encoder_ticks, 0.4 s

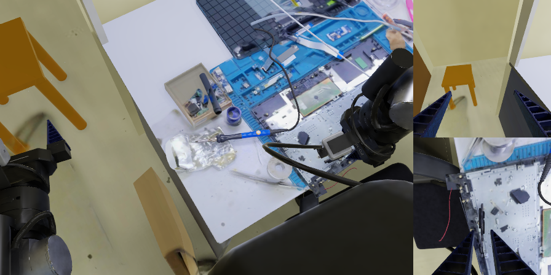R joints -6 -86 20 -121 -77 68 -143, 248 -362 55, 1 14 -99, 100 -5 0, 29. L joints -9 9 6 -115 18 41 98, 537 228 174, 96 -14 -26, -14 -99 1, 103. Camera 142 32 821, 33 -16 -93, -45 -89 0
1985,1065,2272,670,1176,2818,424,29,1947,2155,2122,741,2258,2520,3159,103

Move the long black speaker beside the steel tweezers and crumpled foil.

1966,1121,2315,694,1230,2820,426,24,1947,2155,2122,741,2258,2520,3159,103
